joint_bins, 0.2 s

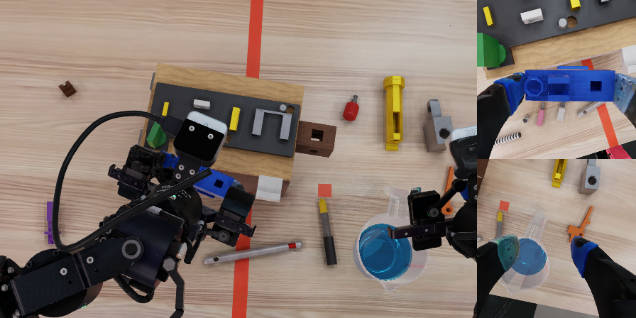R joints -11 33 9 120 34 3 -77, 261 -222 180, 48 7 -87, 22 -98 4, 48. L joints -27 -35 61 117 -32 44 66, 269 52 160, 51 -18 -84, -34 -94 -1, 74. Camera 128 1 819, 24 1 -97, 6 -100 0

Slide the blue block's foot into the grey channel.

128 128 128 128 128 128 128 130 136 164 111 112 168 128 154 89
